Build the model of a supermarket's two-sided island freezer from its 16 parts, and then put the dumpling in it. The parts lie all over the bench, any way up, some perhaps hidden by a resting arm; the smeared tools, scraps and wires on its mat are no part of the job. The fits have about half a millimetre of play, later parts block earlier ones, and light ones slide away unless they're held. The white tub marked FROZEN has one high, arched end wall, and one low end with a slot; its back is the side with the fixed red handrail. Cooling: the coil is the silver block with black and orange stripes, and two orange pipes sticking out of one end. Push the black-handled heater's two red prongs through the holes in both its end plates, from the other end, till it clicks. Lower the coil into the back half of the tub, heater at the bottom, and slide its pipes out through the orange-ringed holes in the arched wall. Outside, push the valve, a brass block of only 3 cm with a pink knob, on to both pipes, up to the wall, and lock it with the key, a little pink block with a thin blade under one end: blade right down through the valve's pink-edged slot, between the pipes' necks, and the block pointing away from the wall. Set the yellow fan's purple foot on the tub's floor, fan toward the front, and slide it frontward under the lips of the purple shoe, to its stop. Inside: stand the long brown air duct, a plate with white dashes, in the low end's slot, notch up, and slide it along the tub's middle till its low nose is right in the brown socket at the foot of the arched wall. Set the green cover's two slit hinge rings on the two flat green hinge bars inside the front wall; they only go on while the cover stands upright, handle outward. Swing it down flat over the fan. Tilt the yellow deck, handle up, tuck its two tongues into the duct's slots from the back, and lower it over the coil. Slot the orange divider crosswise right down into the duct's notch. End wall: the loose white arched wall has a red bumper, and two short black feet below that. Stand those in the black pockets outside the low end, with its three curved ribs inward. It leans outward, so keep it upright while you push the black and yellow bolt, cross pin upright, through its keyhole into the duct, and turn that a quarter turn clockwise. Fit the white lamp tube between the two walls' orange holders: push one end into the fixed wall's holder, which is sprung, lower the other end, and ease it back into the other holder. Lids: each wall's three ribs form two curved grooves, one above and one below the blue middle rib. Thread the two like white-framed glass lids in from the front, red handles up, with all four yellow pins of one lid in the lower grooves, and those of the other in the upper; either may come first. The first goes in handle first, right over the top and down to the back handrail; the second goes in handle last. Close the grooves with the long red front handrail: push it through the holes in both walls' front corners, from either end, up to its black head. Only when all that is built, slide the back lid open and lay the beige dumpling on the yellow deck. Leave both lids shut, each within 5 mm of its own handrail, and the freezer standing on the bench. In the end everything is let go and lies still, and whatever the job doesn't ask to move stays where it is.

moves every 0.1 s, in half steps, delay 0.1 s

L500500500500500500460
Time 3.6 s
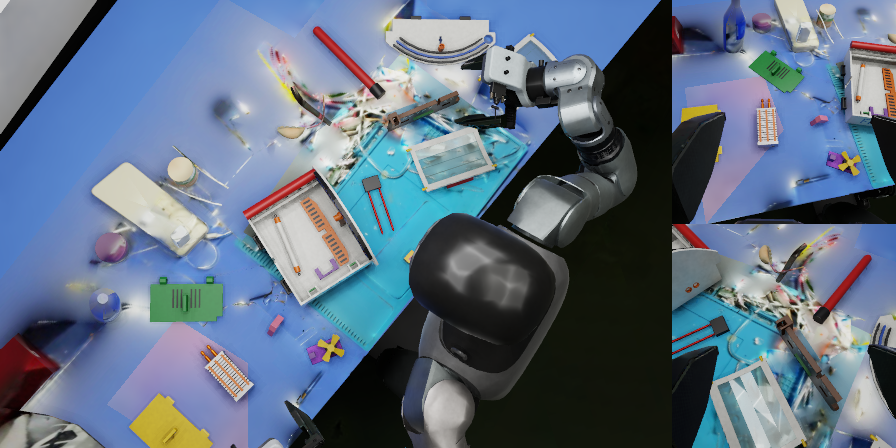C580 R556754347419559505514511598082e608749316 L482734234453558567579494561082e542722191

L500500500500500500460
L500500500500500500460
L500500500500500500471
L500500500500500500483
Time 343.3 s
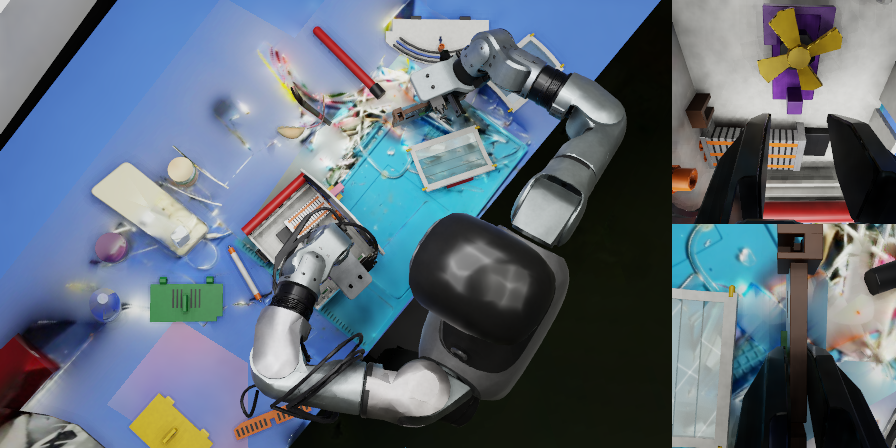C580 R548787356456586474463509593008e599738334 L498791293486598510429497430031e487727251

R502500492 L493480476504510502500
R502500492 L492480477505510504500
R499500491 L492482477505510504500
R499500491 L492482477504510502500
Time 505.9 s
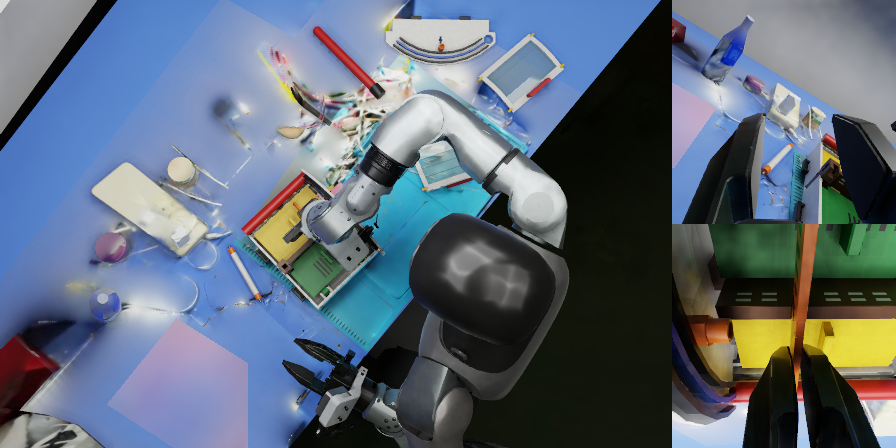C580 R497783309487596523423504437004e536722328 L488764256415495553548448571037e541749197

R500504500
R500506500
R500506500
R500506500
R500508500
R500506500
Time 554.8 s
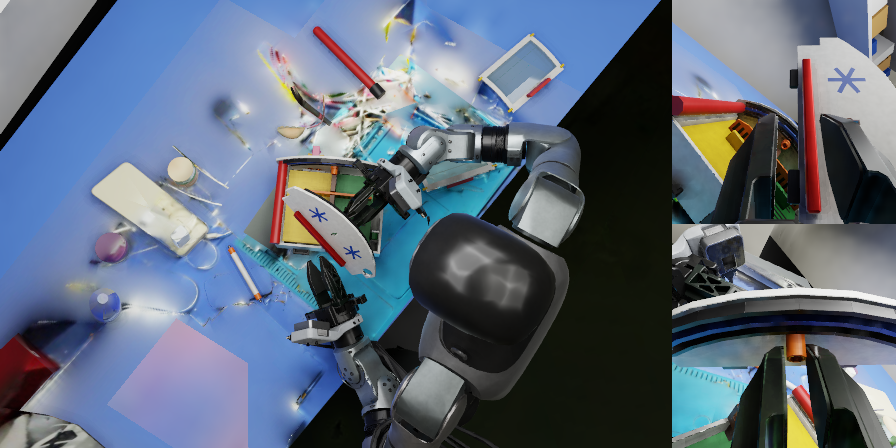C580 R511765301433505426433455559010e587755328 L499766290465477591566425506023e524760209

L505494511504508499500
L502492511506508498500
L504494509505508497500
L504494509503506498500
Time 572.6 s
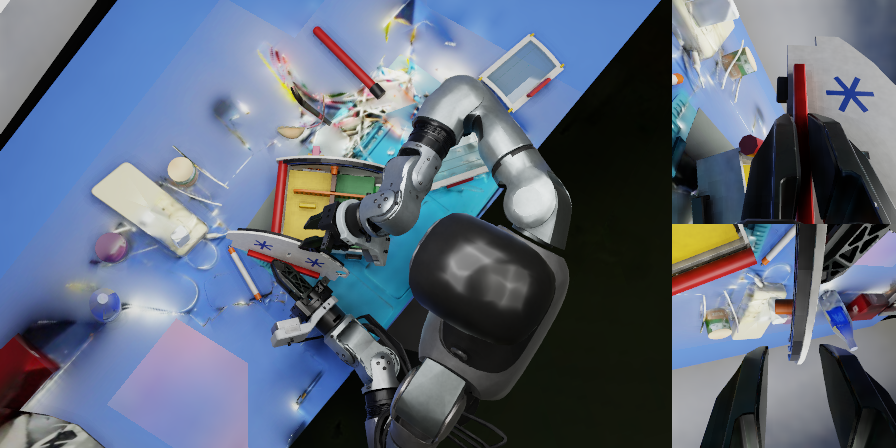C580 R495756298434575499468470410027e551733338 L480772289431496572527406521008e527766215

R496494501
R496494501
R494494499
R494494499
R494494499
R494494499
R494494499
R496494501
R497496499
hold
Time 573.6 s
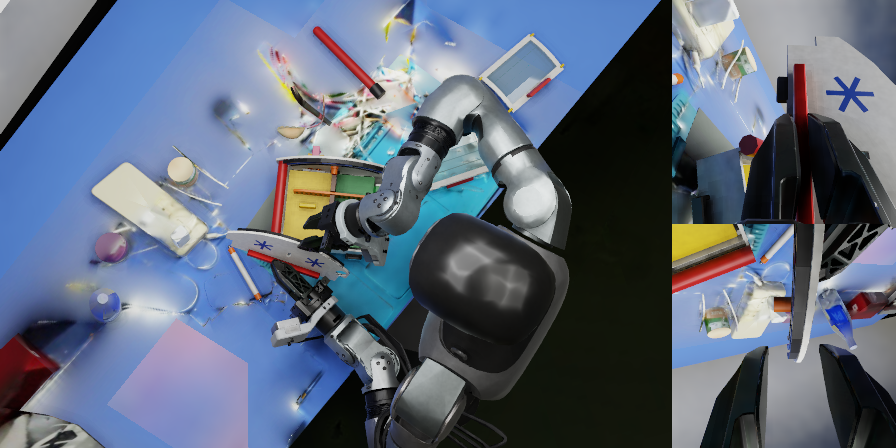C580 R494756298433575499468470410027e551732338 L480772289431496572527406521008e527766215

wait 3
R492500498498500501500
R486500497498500504500
R484502498
R486502500
R487504502
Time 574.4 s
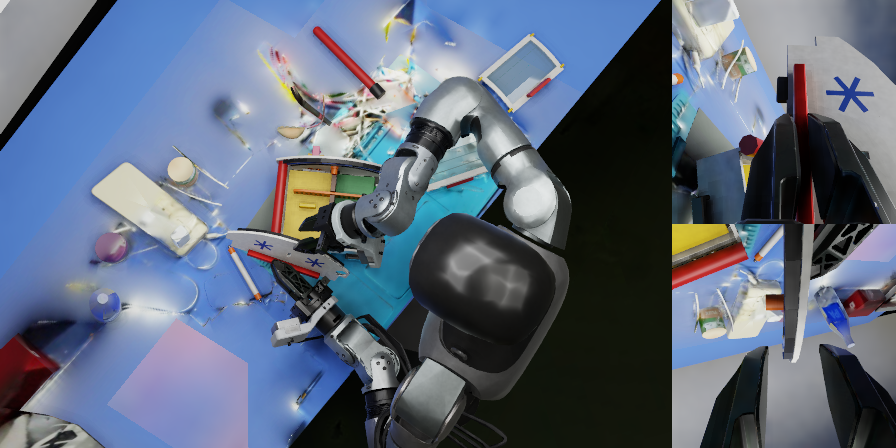C580 R493756297433574498468468411027e550733338 L480772289431496572527406521008e527766215

R488506501
R489508502
R491506501
R491506501
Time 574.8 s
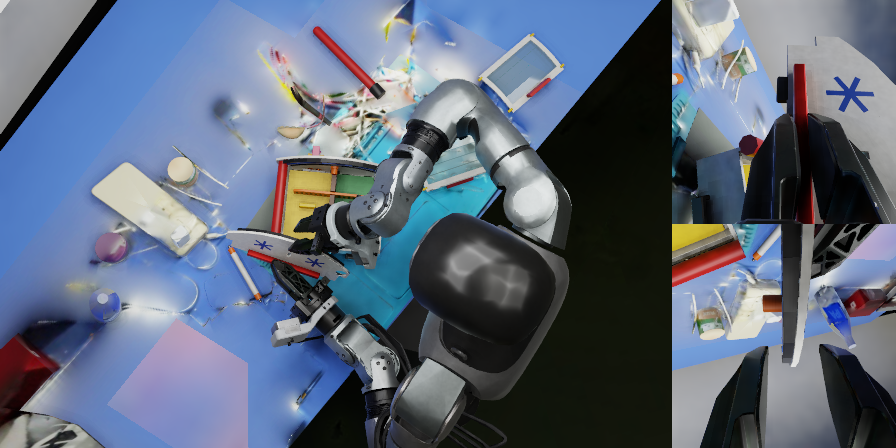C580 R491757297432574498468468411027e549733337 L480772289431496572527406521008e527766215

R493506500502498503500
R494504502
R494504502
R494508502
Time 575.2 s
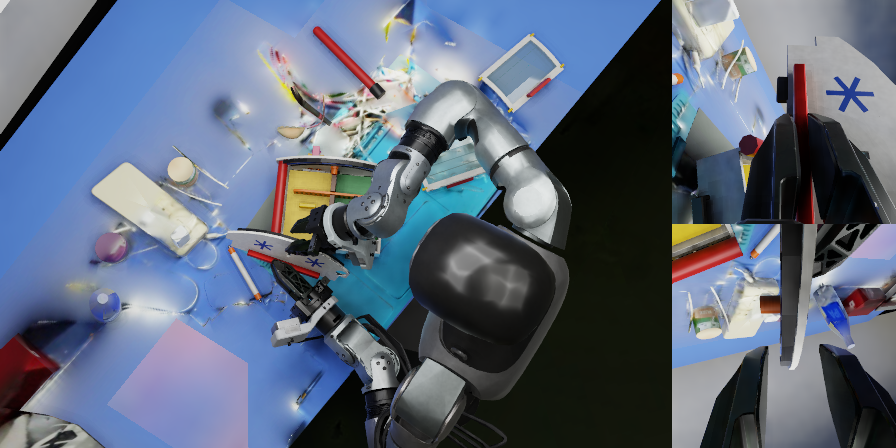C580 R490758297432573497469468411027e549733337 L480772289431496572527406521008e527766215

R494508502
R494508502e497494499
R494508502
R494508502
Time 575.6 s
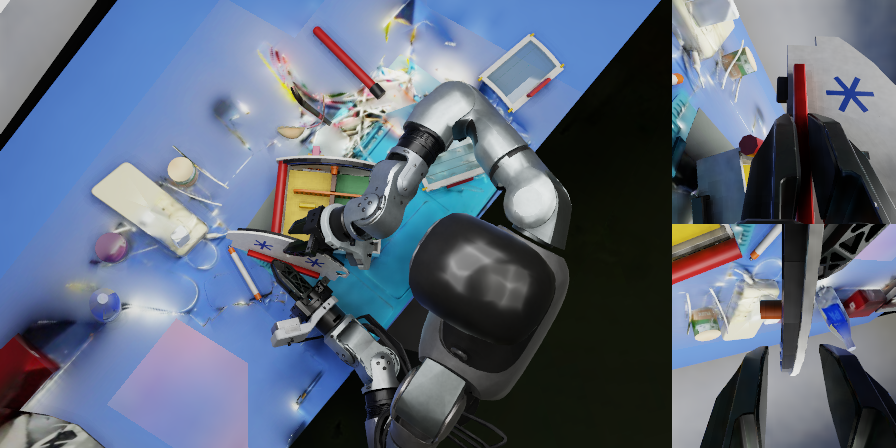C580 R489759297432573497469468410027e548733336 L480772289431496572527406521008e527766215

R492508503
R494502502
R497500502
hold
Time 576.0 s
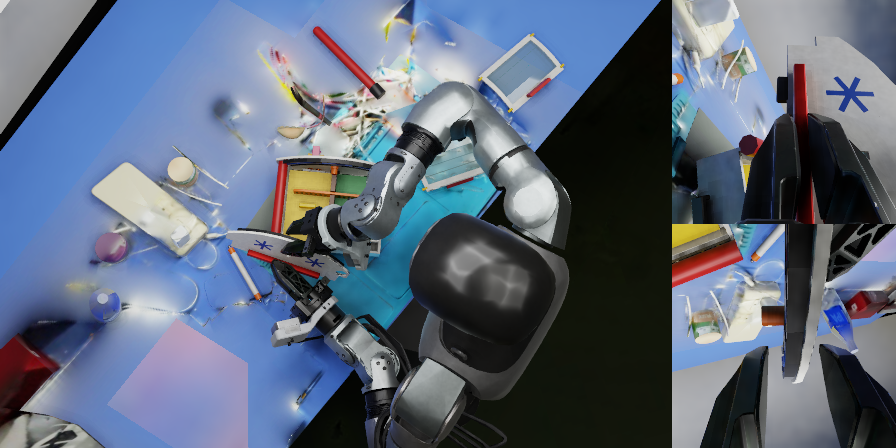C580 R488760297432573498469468411027e548733336 L480772289431496572527406521008e527766215

hold
hold
hold
hold
hold
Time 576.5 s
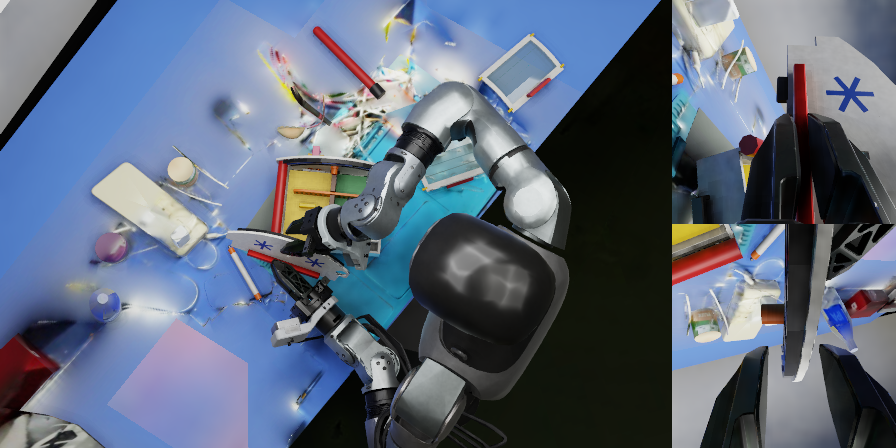C580 R488760297432573498469468410027e548733336 L480772289431496572527406521008e527766215

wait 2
R500500500500500500474
R500500500500500500474
R500500500500500500488
R499500498498500501491
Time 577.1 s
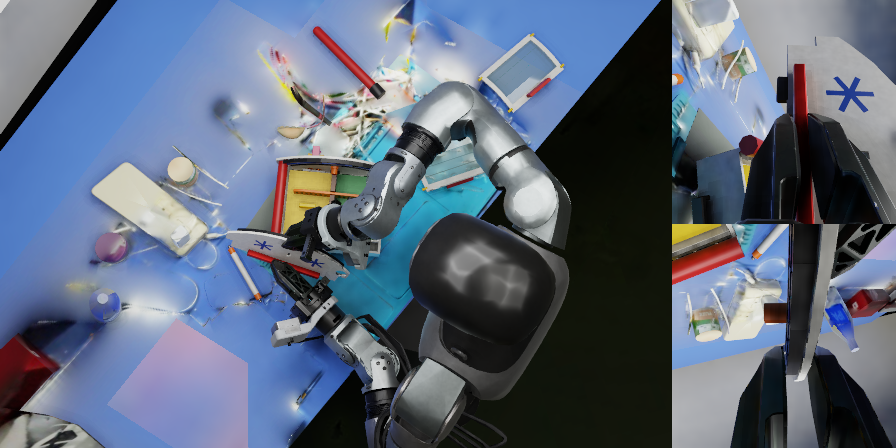C580 R488760297431573498469468410010e548733336 L480772289431496572527406521008e527766215

R499500498498500501491
R499500498498500501491
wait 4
L501500502500500500524
L501500502500500500524
L501500502500500500517
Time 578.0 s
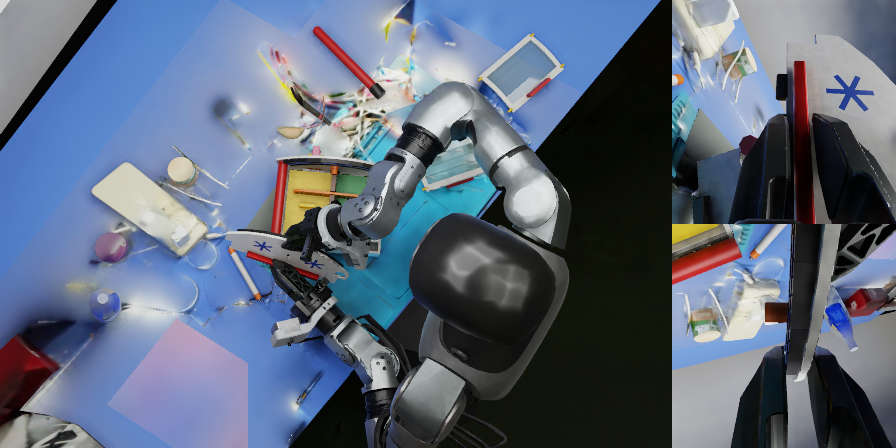C580 R487760297431572497469467411010e548733336 L480772289431496572527406522021e527766215

hold
hold
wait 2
L506502491
L512502482
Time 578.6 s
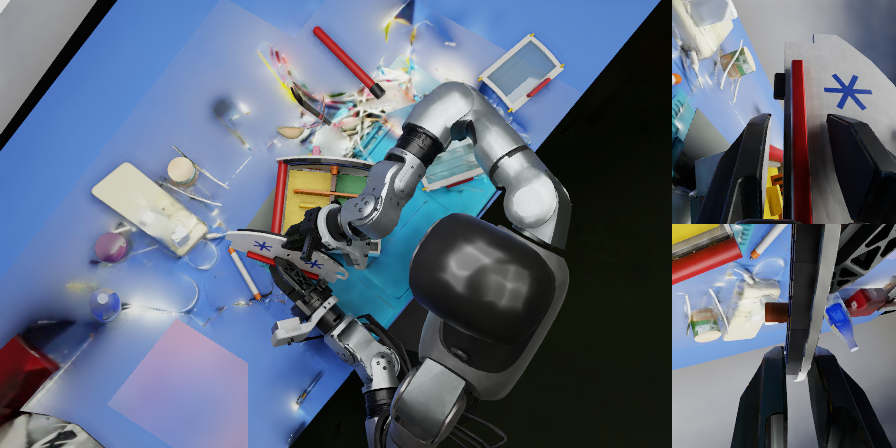C580 R487760297431572498469468411010e548733336 L480772289431496572528406521031e527766215

L516500480
L507496486
L507496488
L508498487
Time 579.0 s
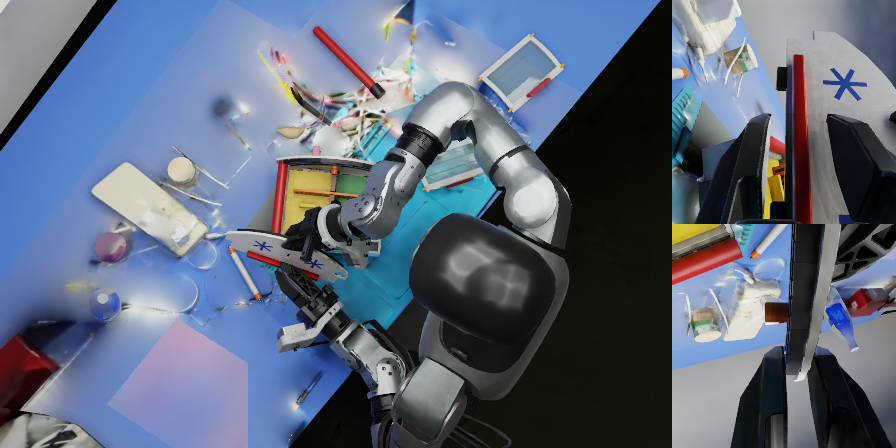C580 R487760297431572498469468411010e548733336 L483772287431497573527406521031e529765213

L512498485
L512498485
L510498486
L505500489
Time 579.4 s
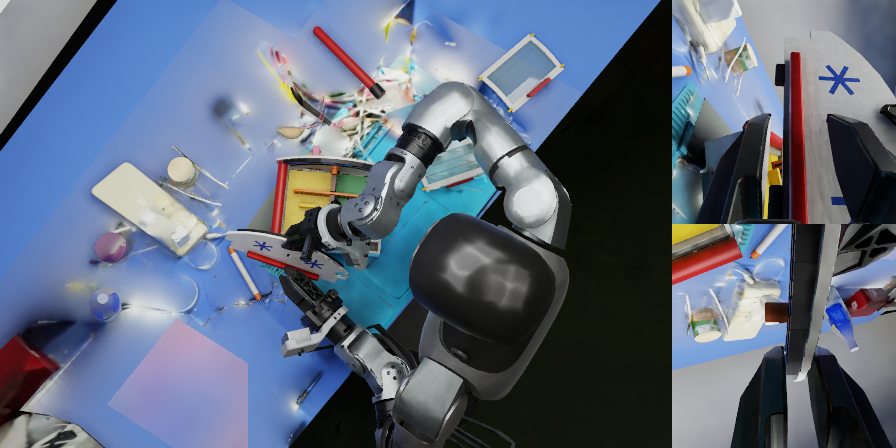C580 R487760297431572498469468411010e548733336 L484772286431497572527406521031e530764211

L503500493
L499500496
L499502496
L499502496
L499502496
L499502496
L501502494
L501502494
L499502496
L499502496
L499502496
L499502496
L504504485498496501500
L511504476500494500500
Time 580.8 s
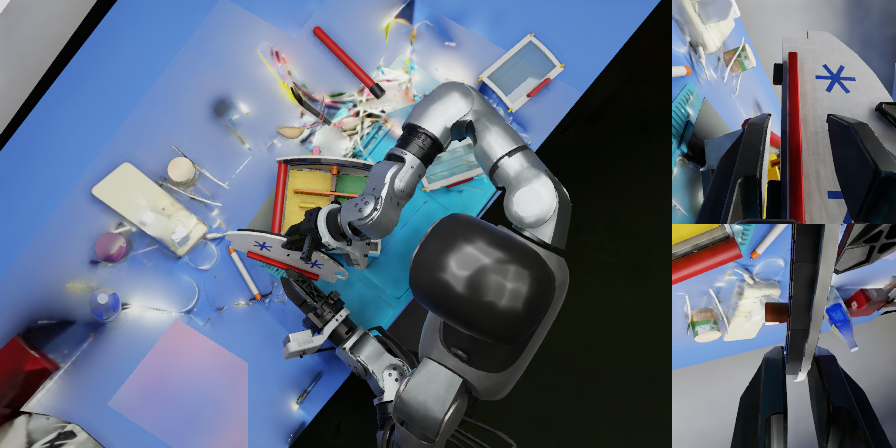C580 R487760297431572498469468411010e548733336 L485772285431496572528406521031e531763210

L515502468500492500500
L516500470500492500500
L516500470499492503500
L510498479499494503500
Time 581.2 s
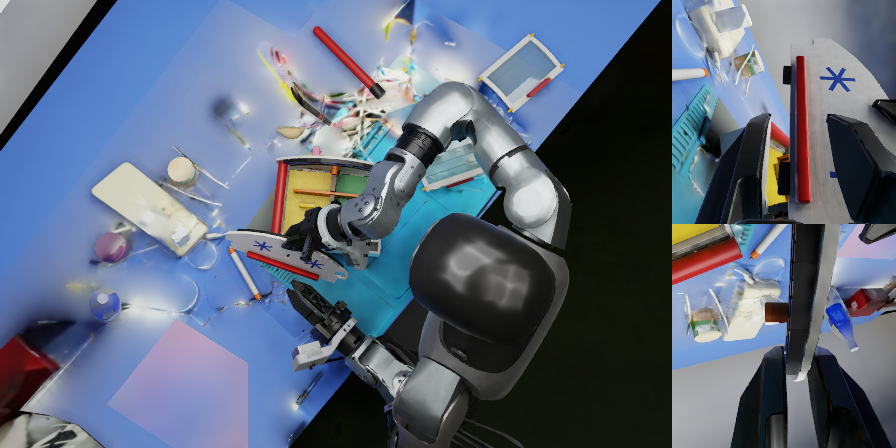C580 R487760297431572498469468411010e548733336 L487773280428497569526406523031e534762208

L509500477501494502500
L507504474500494500500
L507508467500492500500
L506510465499492498500
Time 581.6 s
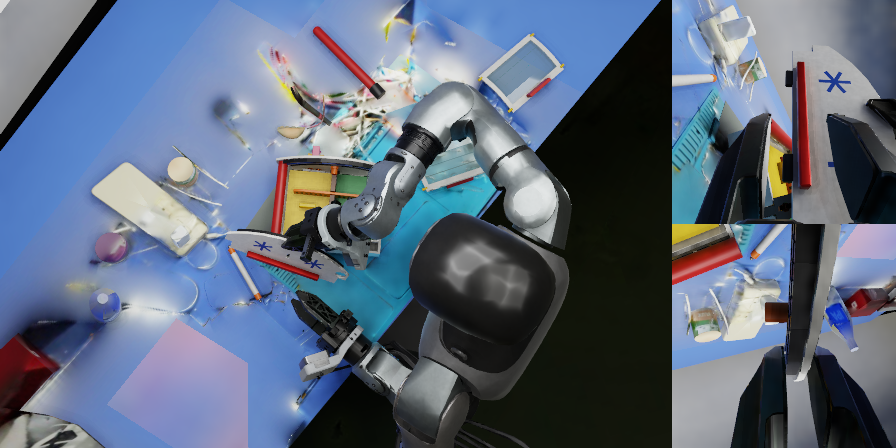C580 R487760297431572498469468411010e548733336 L489773275426496567527407524031e537760206

L504508463498492501500
L505510468497494499500
L505510468497492499500
L506510465497492499500
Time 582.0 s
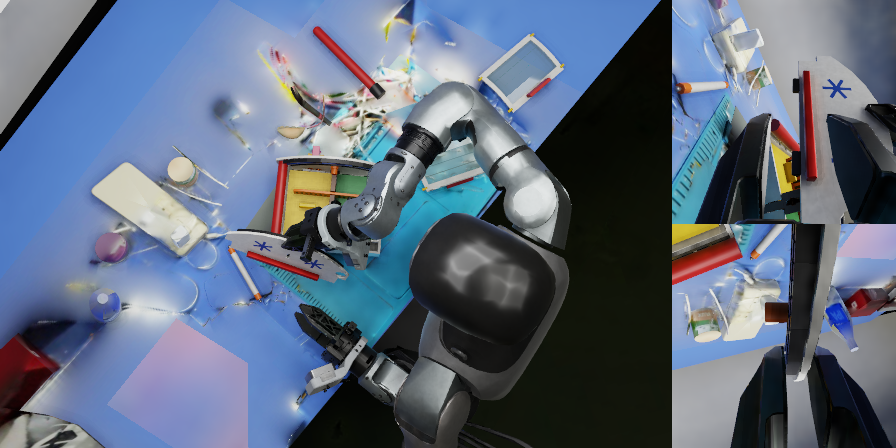C580 R487760297431572498469468411010e548733336 L490774270423496564526407525031e539758204

L504510463497492499500
L504512463497492499500
L505512461497492499500
L506512465497492499500
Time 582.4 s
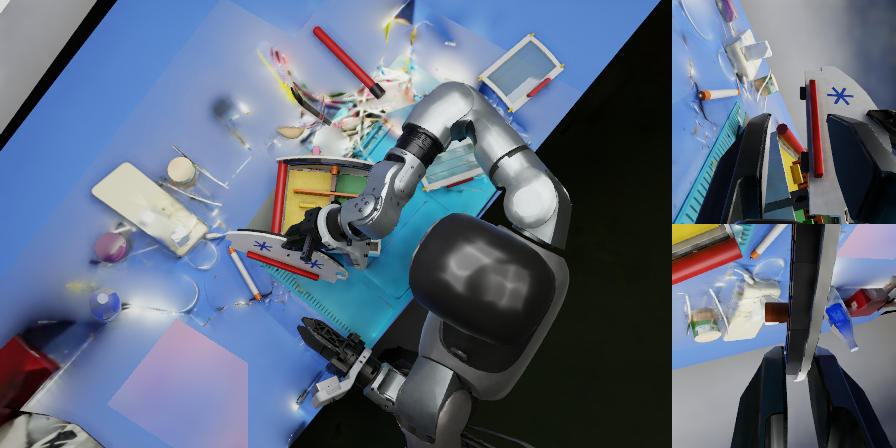C580 R487760297431572498469468411010e548733336 L491775265421496561525407526031e541756203

R508510497506498494491 L503510479
R516518494509494489491 L499506488
R522526493514492486491 L502506492
R523530494513492484491 L501506494
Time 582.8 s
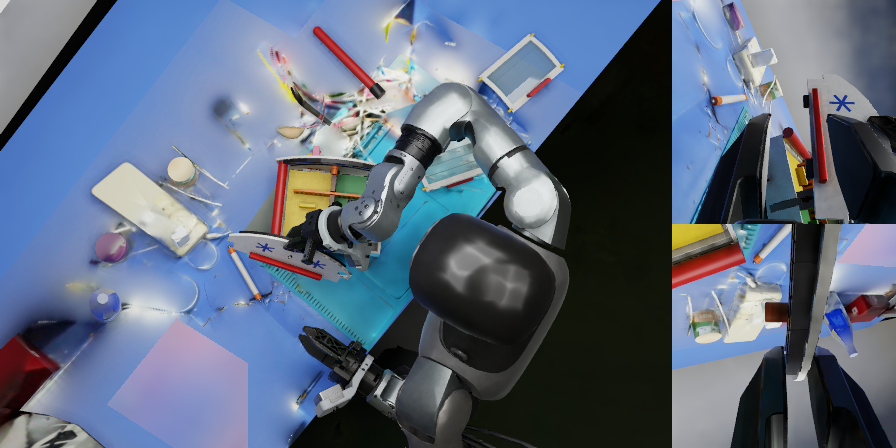C580 R489761297433574499470472409010e547733336 L491776262420496559525407527031e543755202

R517524493509492489491 L501506494
R518522498509494489491 L501506494
R517520501511494488491 L501506494
R519520499511494488491 L501506494
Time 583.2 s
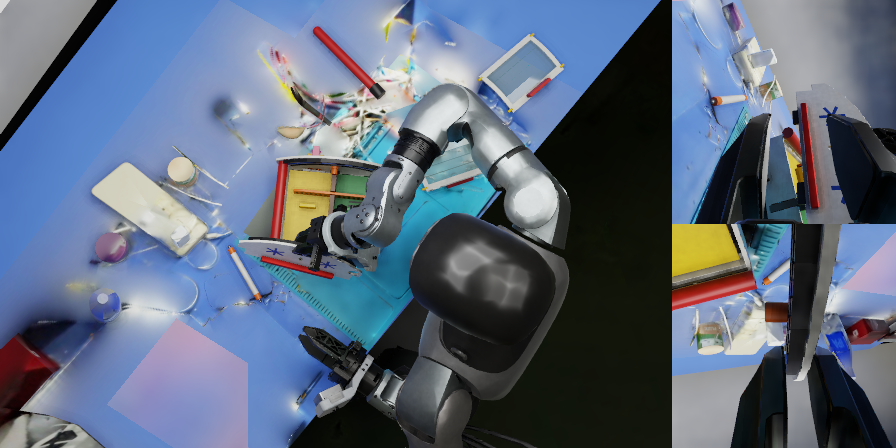C580 R491764296437578501472479406010e546733335 L491776262420496559525407527031e543755202

R517520501511494488491 L501506494
R516520502509496489491 L501504494
R514518500511496491491 L502502496
R513516501509496492491
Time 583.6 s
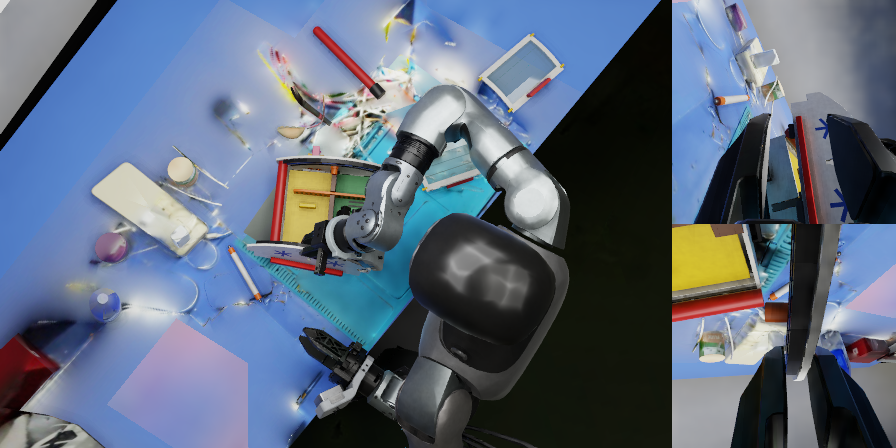C580 R494767295442582504475487404010e545732335 L492776262419496559524407528031e543755202

R513514501507496493491e493484500
R512514504507498493491e496482501
R512514504506498491491
R512514504504498492491
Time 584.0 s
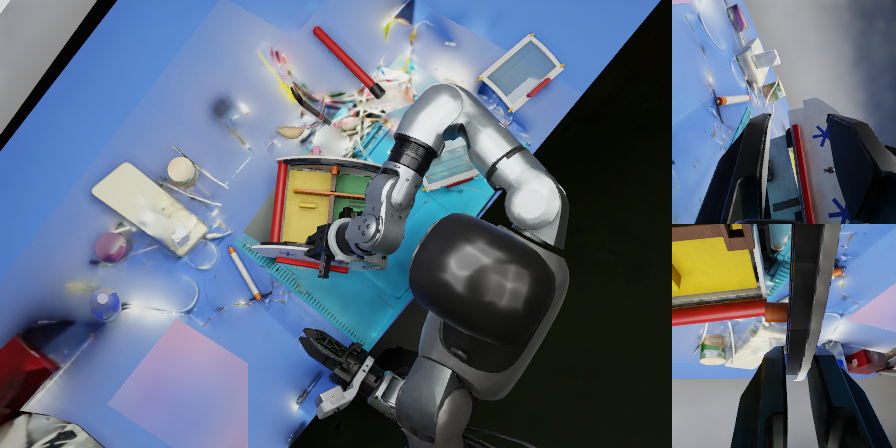C580 R495768295445583506478493403010e544730334 L492776261419497559524407528031e543755202

R511512505504498492491
R511512505506498494491
R511510505507500493491
R509510506507500493491
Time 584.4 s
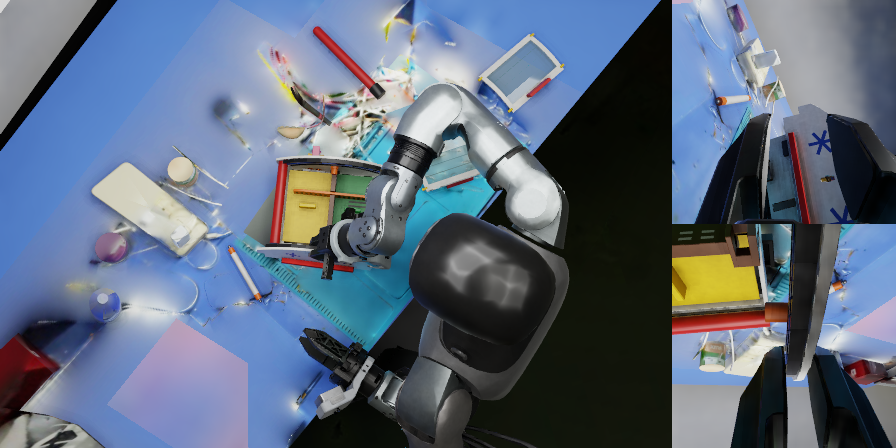C580 R496770295447584507479495402010e543729334 L492776261419497559524407528031e543755202

R509510503506498494491
R509512506506498494491e494484499
R511510505506498494491e494480499
R511512505506500494491
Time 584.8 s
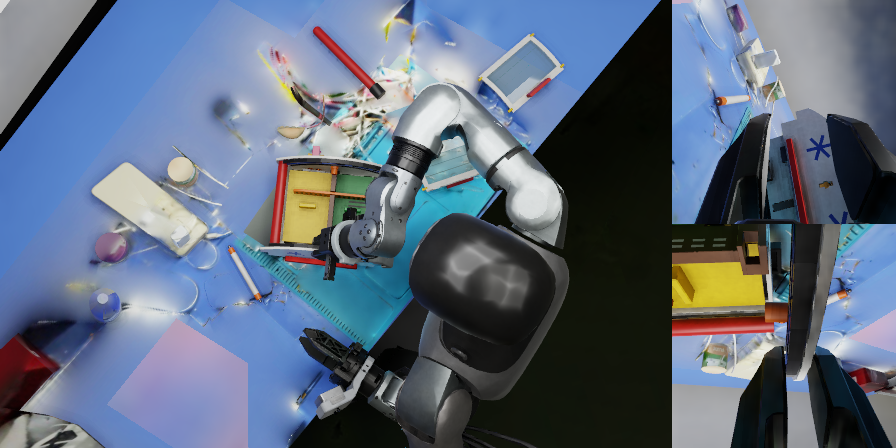C580 R497770295449585510481499402010e543728334 L492776261419497559524407528031e543755202

R512514504504500492491
R506510506504500495491
R503506505
R503504505
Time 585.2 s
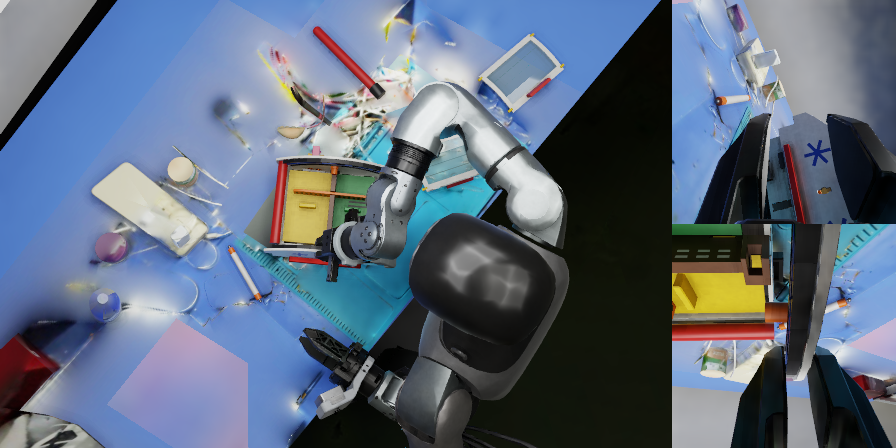C580 R499771295450586511482502402010e542727333 L492776261419497559524407528031e543755202

R502504503
R502504503
R502504503
R502504506
R502504506
R501504504
R502504506
R502504506
R502504503
R503504505
R501502502
R500500500500500500491
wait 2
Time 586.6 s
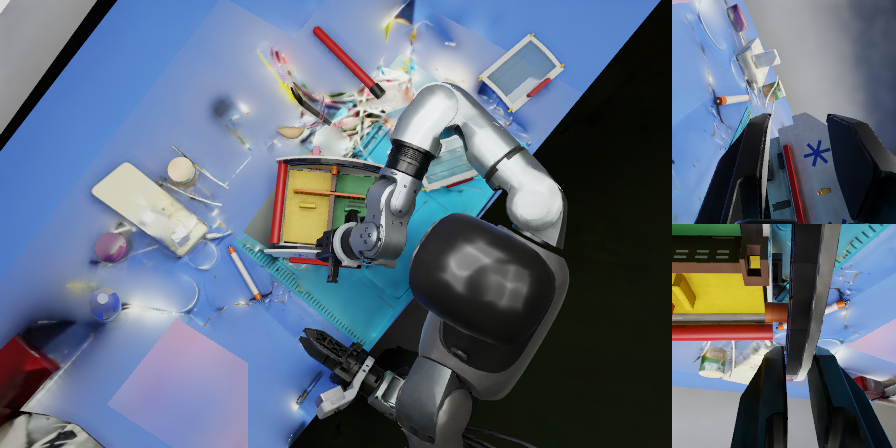C580 R499771295451586510483502402010e542727333 L492776261419497559524407528031e543755202

R501502504
R501502504
R501502504
R501502504
R501502504
R501502504
R501502504
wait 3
R501504502
R501508504
R501510504
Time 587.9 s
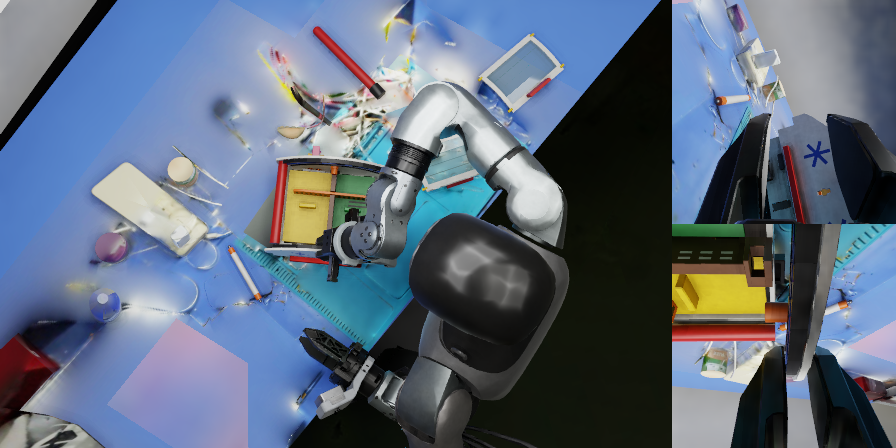C580 R499772295451586511482502402010e542727334 L492776261419497559524407528031e543755202

R501508504
R501506504502500499491
R501508504e497492499
R501510504
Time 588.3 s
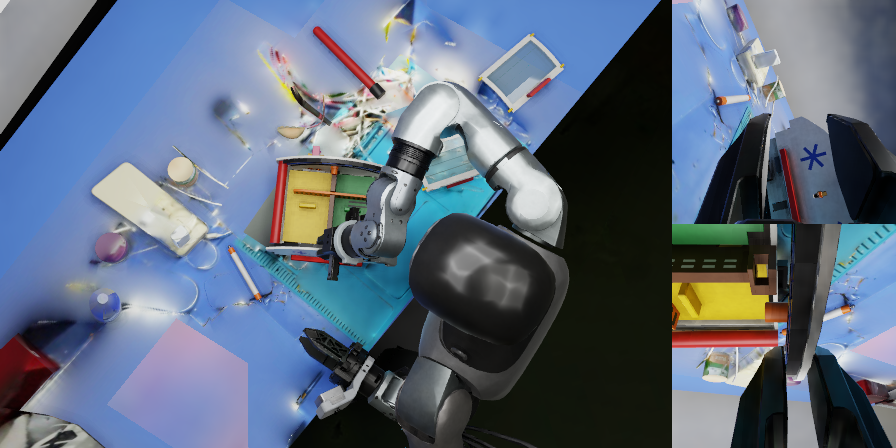C580 R499773296451587511482502402010e542727334 L492776261419497559524407528031e543755202

R501508504
R499506503
R499502506
R498502508
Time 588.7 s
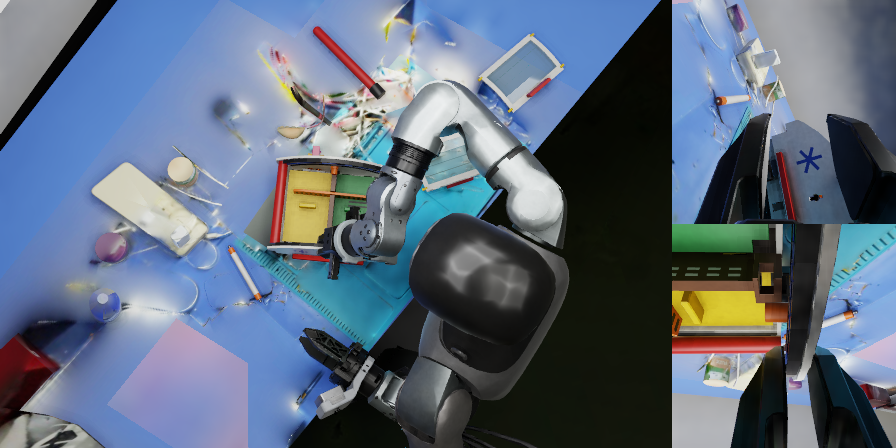C580 R499774296452587511482503402010e542726334 L492776261419497559524407528031e543755202

R499502510
R501502509
R502502506
hold
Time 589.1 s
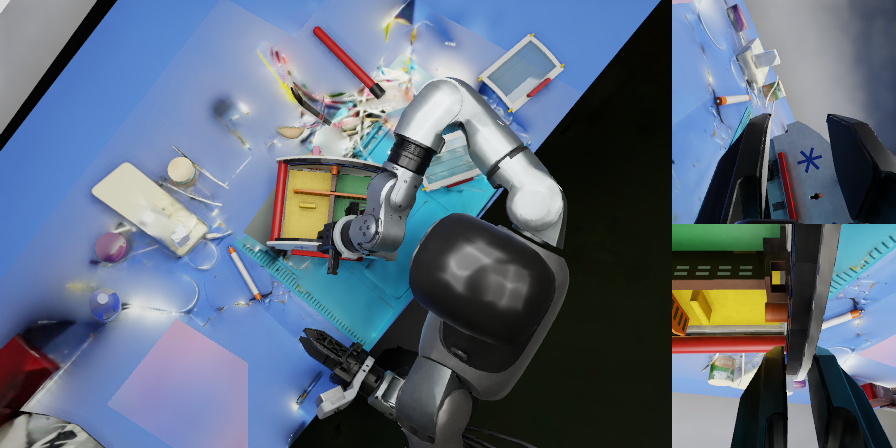C580 R499774298452587511481503402010e543726335 L492776261419497559524407528031e543755202

hold
hold
hold
hold
hold
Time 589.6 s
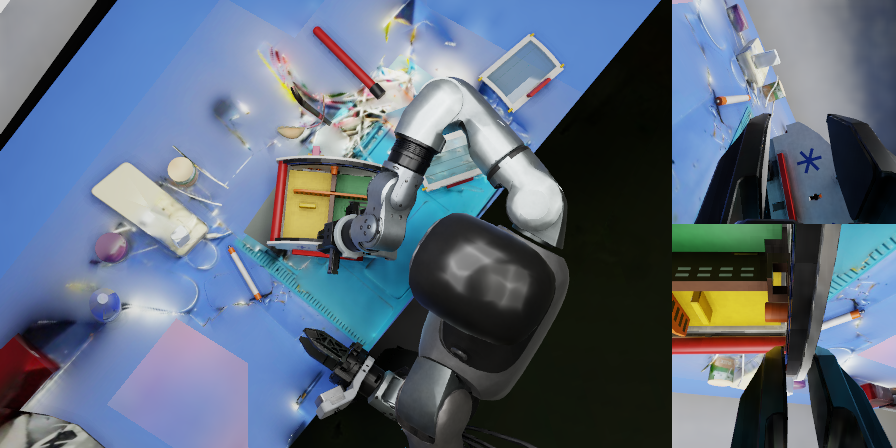C580 R499775298452587511482503402010e543726335 L492776261419497559524407528031e543755202

R500500500503500501491
hold
hold
hold
hold
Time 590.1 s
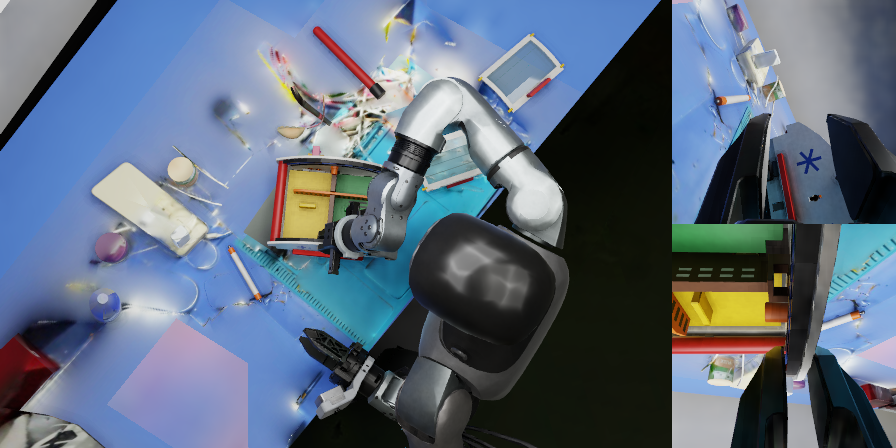C580 R499775298452587512482503402010e543726335 L492776261419497559524407528031e543755202

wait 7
R497500499
hold
hold
hold
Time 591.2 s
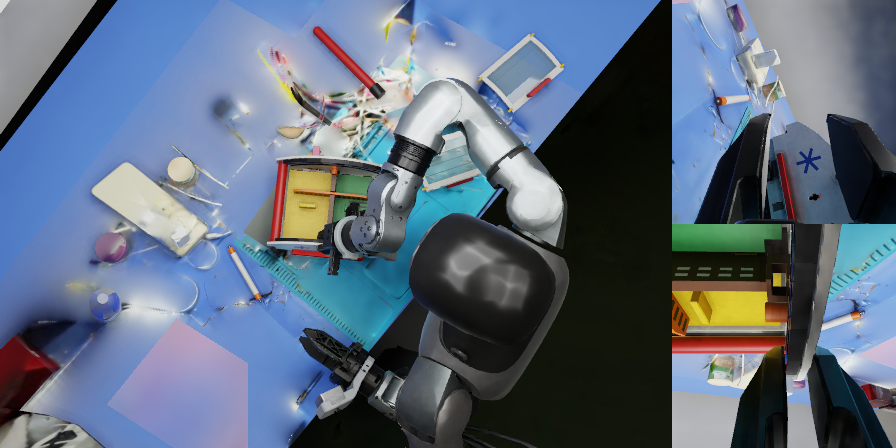C580 R499775298452587512482504402010e543726335 L492776261419497559524407528031e543755202

hold
R500502500
R500506500
R500506500
R501508502
R503510501
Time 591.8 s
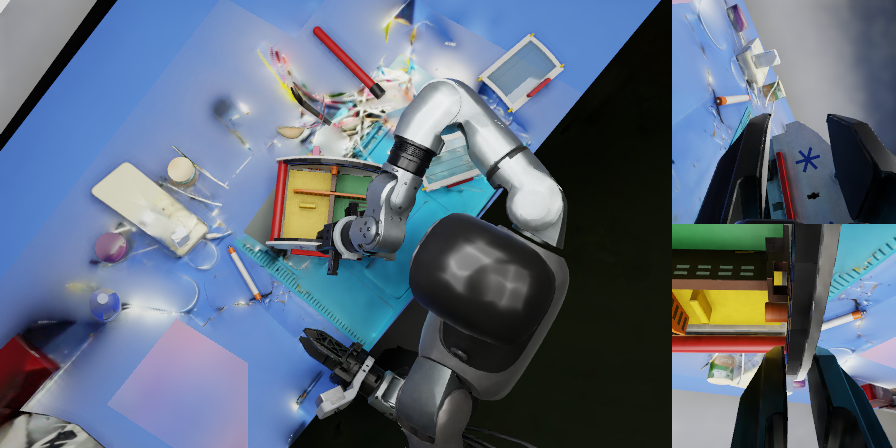C580 R499775298451586512482504402010e543726334 L492776261419497559524407528031e543755202

R503512501
R501512502
R501510502
R501506502
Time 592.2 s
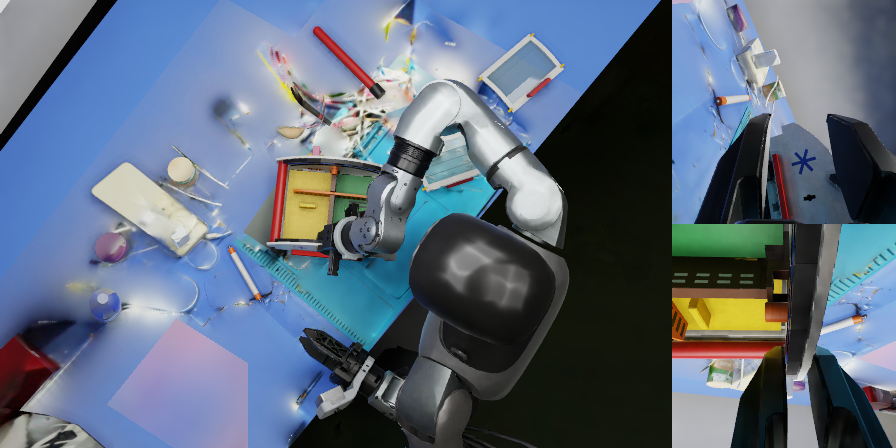C580 R499776298451587512482504402010e543727334 L492776261419497559524407528031e543755202

R501504502
R501504502
R501504502
hold
hold
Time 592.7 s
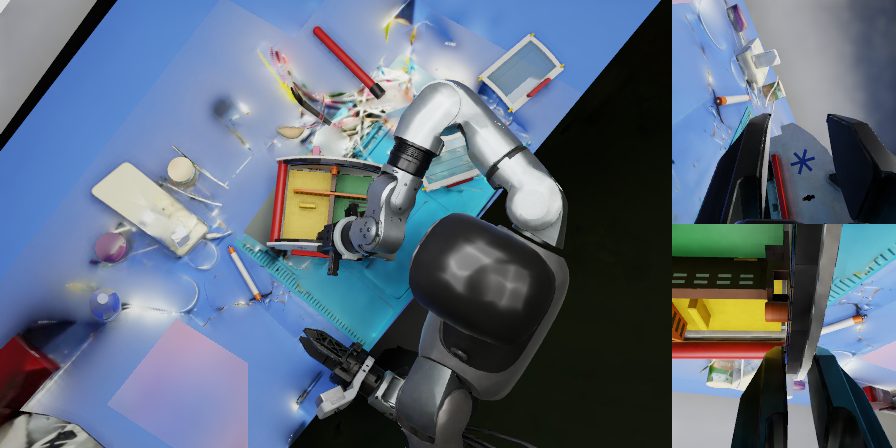C580 R499777298451586512482504402010e543727334 L492776261419497559524407528031e543755202

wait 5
L497500499499500503500e500502500
L490496499498500508500e499502503
L480488499495502518500e498506504
L471480500491504526500e497508507
L465476502486504533500e497510507
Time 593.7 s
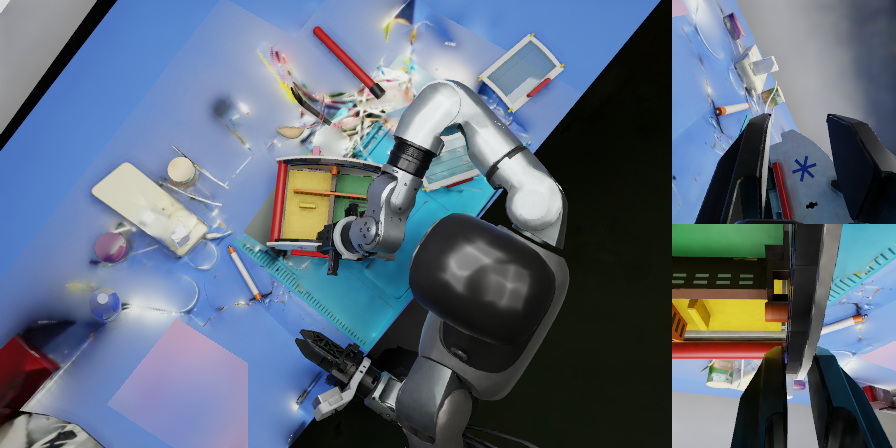C580 R499777298451586512482504402010e543727334 L490775261419493558529409530031e543755202

L457474497481502539500e498514511
L451476492474502544500e496514512
L446480483468500543500e496514512
L441486477463498542500e494516513
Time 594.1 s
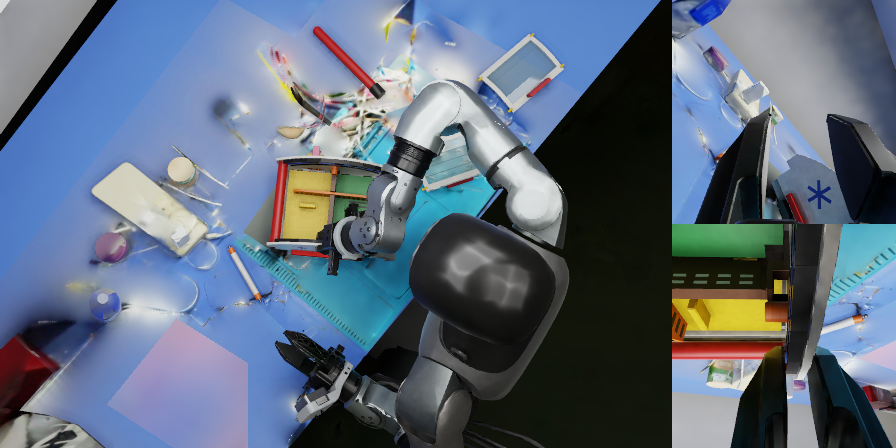C580 R499777298451586512482504402010e543727334 L483771260422482560549422540031e543757204

L436494466457492540500e494516513
L430502453452488537500e494516516
L428510435448482530500e496516515
L427518419447478521500e497514514
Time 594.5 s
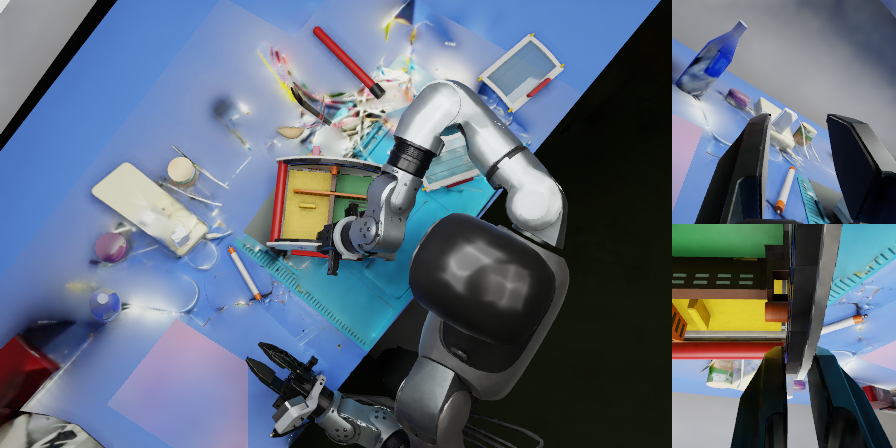C580 R499777298451586512482504402010e543727334 L475770256424479562561445556031e542760206

L430526402447472514500e497512514
L435532387448468506500e496512515
L445538374453462498500e497512514
L457542363458460492500e497510514
